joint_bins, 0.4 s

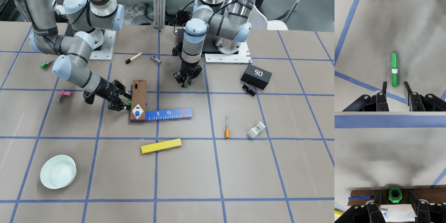R joints 80 -75 140 -146 -50 76, 389 -130 23, 0 67 -74, -100 0 0, 55. L joints -110 -93 -141 -36 91 136, 282 130 30, 0 0 -100, -42 91 0, 33. Camera 891 -2 803, -51 5 -86, 1 100 5

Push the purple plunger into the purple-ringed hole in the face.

128 128 128 128 128 128 162 128 127 126 132 128 128 91
